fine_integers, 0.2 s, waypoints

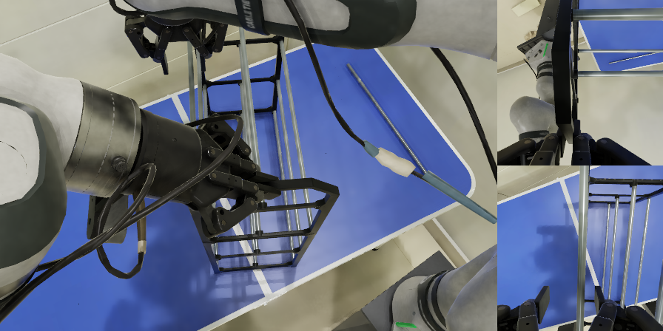R 539 -92 412, -2 4 -100, -45 -89 -3, 56. L 273 -63 494, -36 -66 -66, 88 -48 0, 12. Camera 143 47 918, 35 -23 -91, -55 -84 0
53938,-9221,41241,-30214,7219,386,5551,27284,-6342,49404,21771,12994,-9873,1243

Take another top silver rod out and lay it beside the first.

53735,-10191,41523,-30436,7711,-30,5550,27281,-6342,49405,21778,12990,-9883,3
